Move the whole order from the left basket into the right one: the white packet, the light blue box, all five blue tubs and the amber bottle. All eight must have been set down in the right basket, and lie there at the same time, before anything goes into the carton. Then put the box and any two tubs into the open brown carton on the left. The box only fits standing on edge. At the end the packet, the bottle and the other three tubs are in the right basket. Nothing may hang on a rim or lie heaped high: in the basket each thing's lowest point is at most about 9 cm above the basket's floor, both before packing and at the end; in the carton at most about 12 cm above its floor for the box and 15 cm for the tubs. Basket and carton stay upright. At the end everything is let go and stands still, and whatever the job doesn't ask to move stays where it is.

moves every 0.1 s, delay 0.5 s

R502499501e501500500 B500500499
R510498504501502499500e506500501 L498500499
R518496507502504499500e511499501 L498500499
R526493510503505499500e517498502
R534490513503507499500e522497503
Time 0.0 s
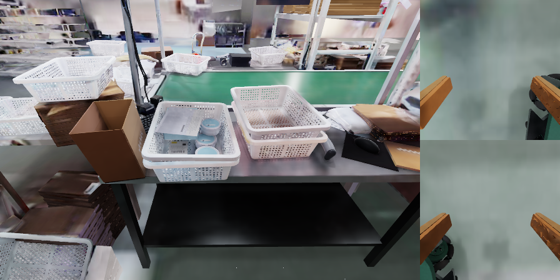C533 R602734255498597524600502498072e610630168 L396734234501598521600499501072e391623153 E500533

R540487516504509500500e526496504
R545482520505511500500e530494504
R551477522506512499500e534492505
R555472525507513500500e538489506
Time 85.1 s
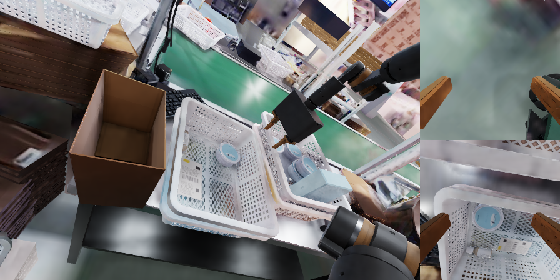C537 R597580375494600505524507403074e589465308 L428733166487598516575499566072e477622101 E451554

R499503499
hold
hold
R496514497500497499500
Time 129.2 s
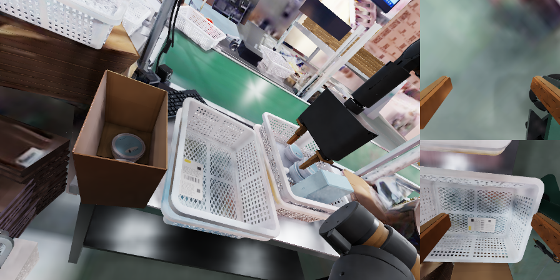C537 R596559336502600500512499401073e586460264 L427733167486598516575499566072e477622101 E451554

R560497511502501500500
R561497512
R559497511501502500500
R546497509
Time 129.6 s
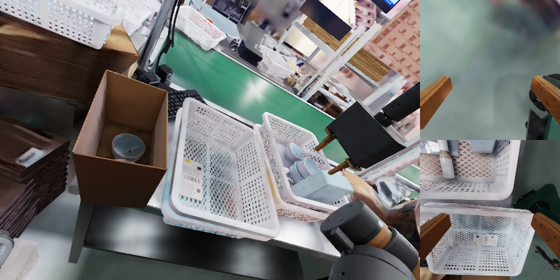C537 R622557341501600502510502401073e602459269 L427733167486598516575499566072e477622102 E451554

R534499506501501501500
R517499504
R504500501e498499503
Re495499502
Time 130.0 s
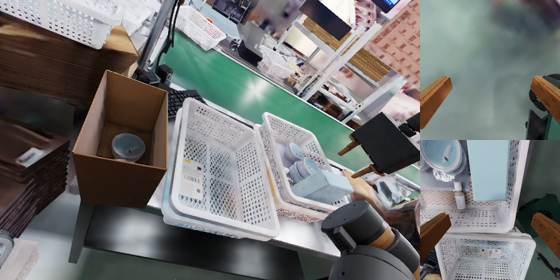C537 R649556347502600505509505400073e617460275 L427733167486598516575499566072e477622102 E451554

hold
hold
hold
R500514500500498499500
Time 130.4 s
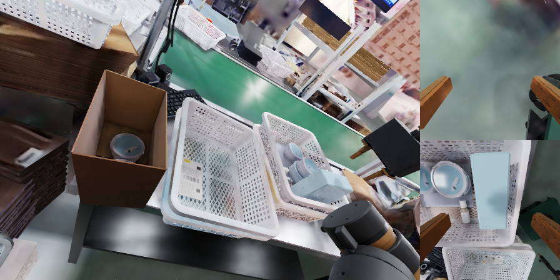C537 R661555349501600506507506400073e625462279 L427733167486598516575499566072e477622102 E451554

R501529500500497499500
R501534500500497500500
R500534500500497500500
R500528501
R500523500
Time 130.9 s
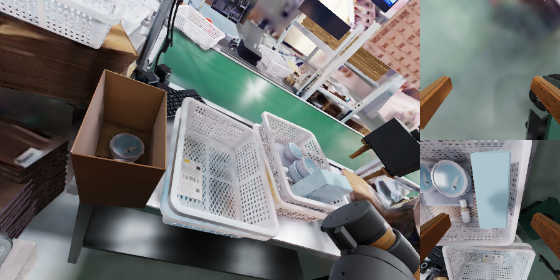C537 R661556349501600506508506400073e625462279 L427733167486598516575499566072e477622101 E451554

R500520500
R499519501
R499511501500500500473
R500502499500500500473
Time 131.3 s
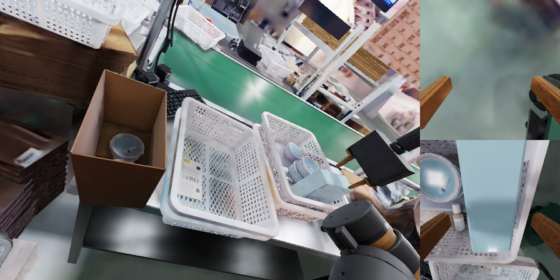C537 R662570350502600507512506401073e629464282 L427733167486598516575499566072e477622101 E451554

R500500500500500500482
R500500500500500500486
R500500500500500500486
R500500500500500500486
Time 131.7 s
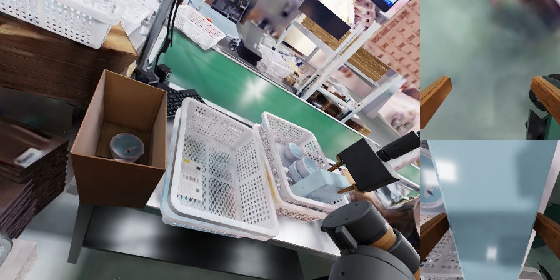C537 R662578350502600507512506401068e632465285 L427733167486598516575499566072e477622101 E451554

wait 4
R500484499
R499467498
R497451498
R496441497
R478447496500495499490
R460457497500489499490
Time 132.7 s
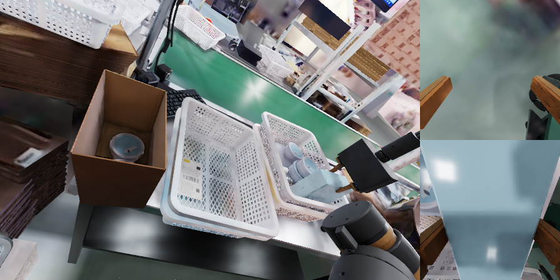C537 R661579350501600506512506401060e633465285 L427733167486598516575499566072e477622101 E451554

R449471497500485499490
R442483497500483500490e468495484
R439489497500483500490e468496486
R439491496499483499490
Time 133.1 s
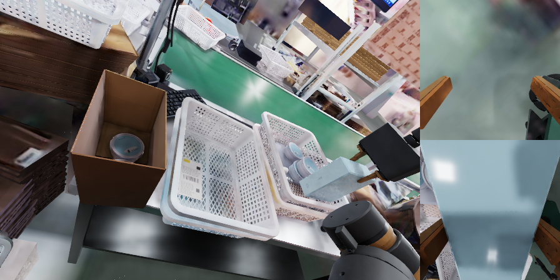C537 R659557348501600506513506401060e624462277 L427733167486598516575499566072e477622102 E451554

R438491496499483499490
R438492497500483499490
R439492497500483499490
R438491496499483499490
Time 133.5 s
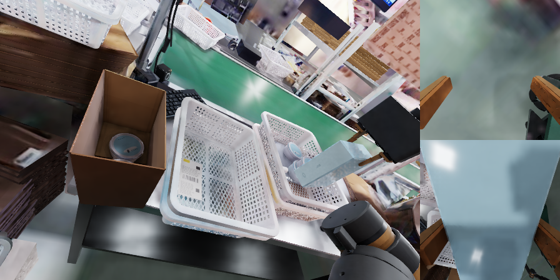C537 R635546346499600505536505407060e611459270 L427733167486598516575499566072e477622101 E451554

R439491496499483499490
R439492496499483500490
R439492497500484500490
R438492497500483499490
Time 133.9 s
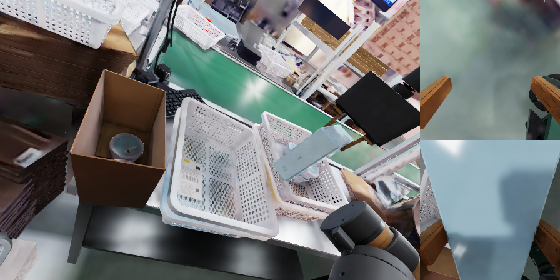C537 R609542344499600505559504419060e600459264 L427733167486598516575499566072e477622101 E451554

R439492496499483499490
R439492496499484499490
R438493497500483499490
R438493497500483500490
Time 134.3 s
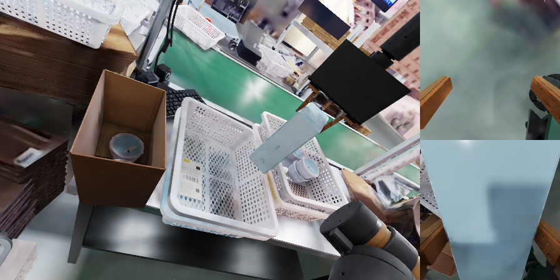C537 R582538342498600503577503437060e591459263 L427733167486598516575499566072e477622101 E451554

R439492496499483500490
R439492496499483499490
R438493497500483499490
R438493497500483499490
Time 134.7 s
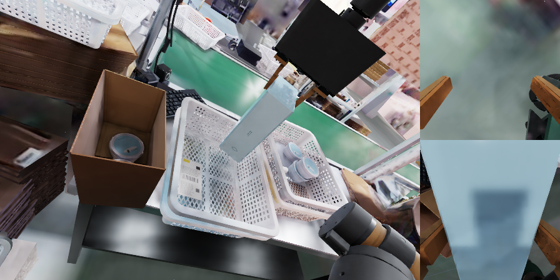C537 R555534340499600502591502458060e580460266 L427733167486598516575499566072e477622101 E451554

R438494497499483499490
R438495497499483500490
R450512498500486500490
R462529499500489499490
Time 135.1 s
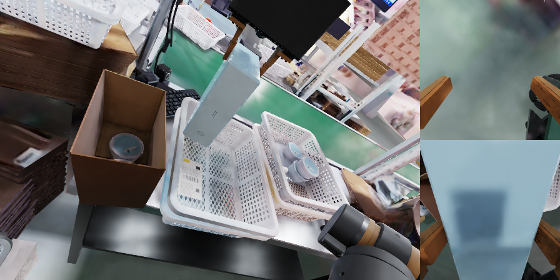C537 R528530339499600501599502483060e569463272 L427733167486598516575499566072e477622101 E451554

R479538497499495499490
R492543498
R499545498
R500545499
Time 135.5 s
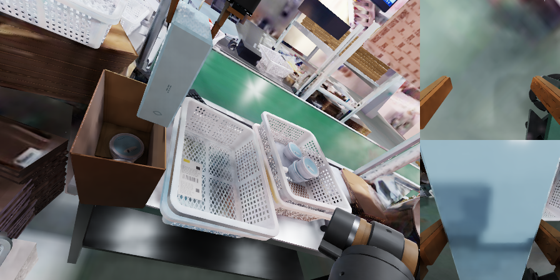C537 R501529337499600500600501509060e556468282 L427733166486598516575499566072e477622101 E451554

R501544499
R501544498
R501542499
R501540499
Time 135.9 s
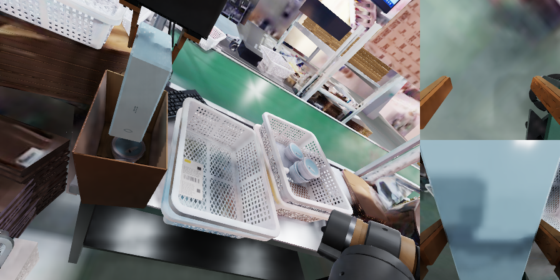C537 R493545337500600499599500515060e549473283 L427733167486598516575499566072e477622101 E451554

R501529499
R500519499
R500516499
R501515499
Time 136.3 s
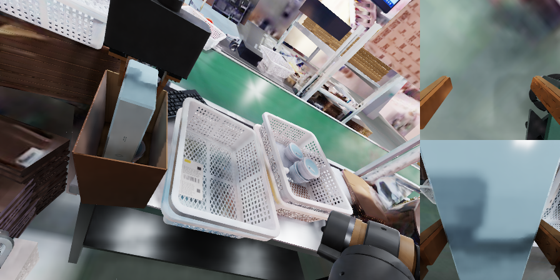C537 R493565336500600499599500515060e546475282 L427733167486598516575499566072e477622101 E451555

R500508499500500500514
R500502500500500500509
hold
hold
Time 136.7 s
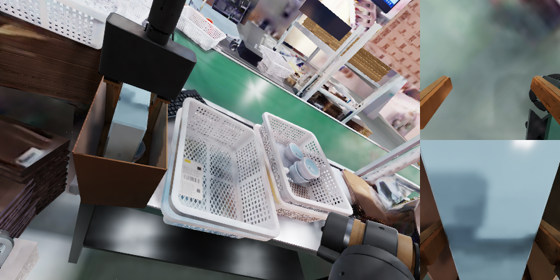C537 R493576336500600499599500515060e543477283 L427733167486598516575499566072e477622101 E451555

hold
hold
hold
hold
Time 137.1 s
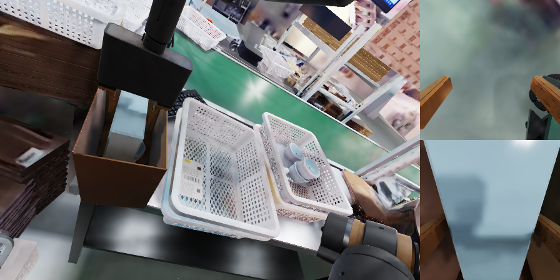C537 R493579336500600499599500515070e542478283 L427733167486598516575499566072e477622101 E451555

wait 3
R501481500
R501462500
R511448500
R523440500
R522450500
R518464501
R510481501
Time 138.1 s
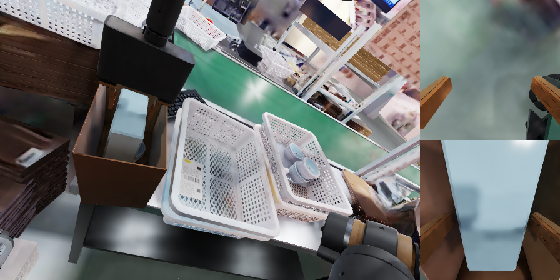C537 R493574335500600499599500516069e544477282 L427733167486598516575499566072e477622101 E451555

R502496501
hold
hold
hold
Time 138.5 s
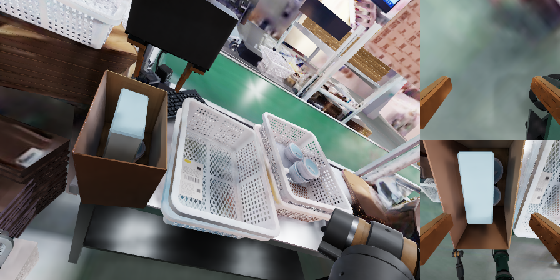C537 R501552335500600500599500516069e552470278 L427733167486598516575499566072e477622102 E451554

hold
hold
hold
hold
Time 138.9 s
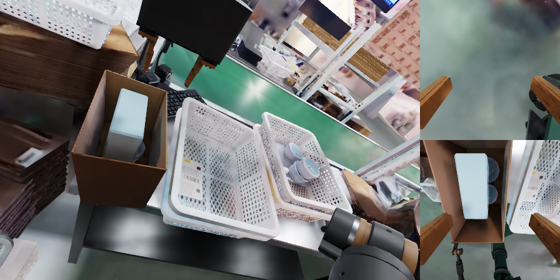C537 R503549335500600500599500516069e555469278 L427733167486598516575499566072e477622101 E451554

hold
hold
hold
hold
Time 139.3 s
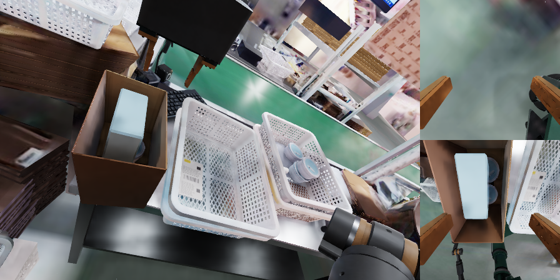C537 R503549335500600500599500516069e555469278 L427733167486598516575499566072e477622101 E451554

hold
hold
hold
hold
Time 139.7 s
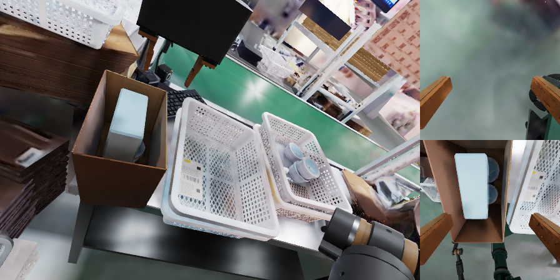C537 R503549335500600500599500516069e555469278 L427733167486598516575499566072e477622101 E451554

done
